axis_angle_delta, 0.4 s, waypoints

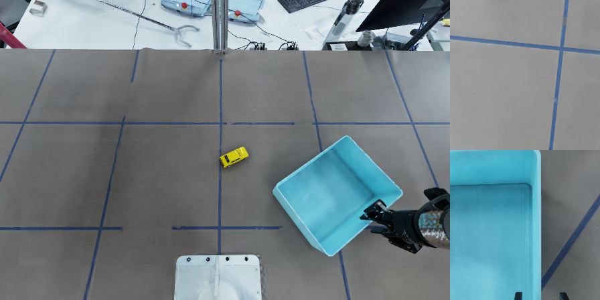R 217 -447 101, 5 3 -100, -84 -54 -6, 40. L 465 867 240, -1 4 -100, 7 -100 -4, 88. Camera 228 -18 691, 35 -1 -94, -1 -100 1

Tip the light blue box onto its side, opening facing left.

right position: 0.1 0.2 -2.6; rotation: 0.94 -0.08 0.34 0.1; gripper: 1.5
